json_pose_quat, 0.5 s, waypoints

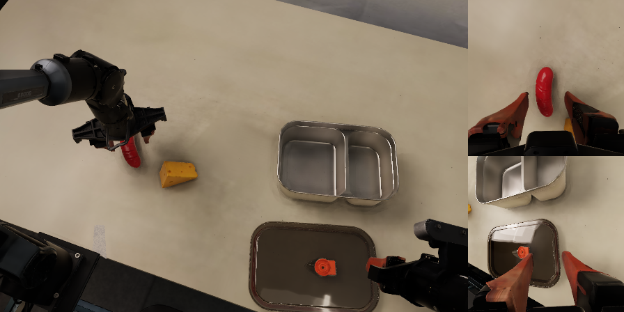R 175 -238 72, 31 42 -85, 21 -90 -37, 46. L 266 273 39, 4 6 -100, 59 -81 -2, 59. Camera -9 -38 720, 41 14 -90, 32 -95 0
{"right": {"position": [0.175, -0.238, 0.072], "rotation": [0.207, -0.960, -0.071, -0.174], "gripper": 0.046}, "left": {"position": [0.266, 0.273, 0.039], "rotation": [0.021, -0.951, -0.309, -0.030], "gripper": 0.059}}

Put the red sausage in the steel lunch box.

{"right": {"rotation": [0.208, -0.960, -0.072, -0.173]}, "left": {"position": [0.265, 0.273, 0.020], "rotation": [0.020, -0.952, -0.305, -0.032]}}
